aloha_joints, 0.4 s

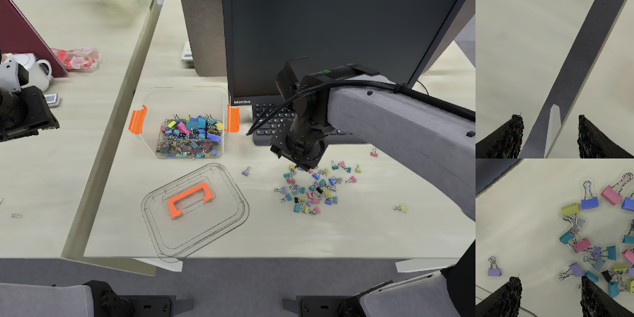R joints 19 96 71 -56 1 51, 315 -125 95, 15 3 -99, -53 -84 -11, 43. L joints 25 92 84 -58 0 0, 340 393 190, 36 17 -92, 42 -91 0, 40. Camera 45 -9 564, 50 1 -86, 0 -100 -1
[0.440, 1.598, 1.466, -1.019, -0.004, -0.002, 0.43, 0.334, 1.684, 1.248, -0.984, 0.018, 0.893, 0.46]

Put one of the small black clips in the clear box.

[0.440, 1.598, 1.466, -1.018, -0.004, -0.002, 0.41, 0.184, 1.642, 1.118, -0.979, 0.004, 0.949, 0.46]
